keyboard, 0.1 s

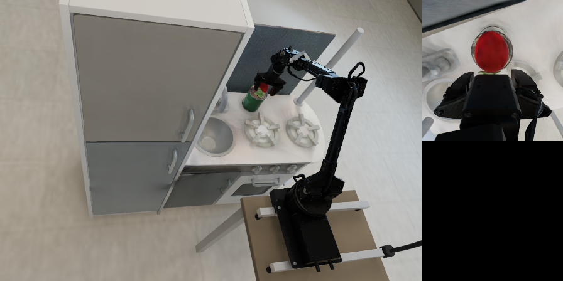R 411 763 687, -2 100 -3, 99 2 -15, 52. Camera 898, 24 83 50, 96 -28 0

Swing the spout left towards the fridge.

> a7 s11 j1
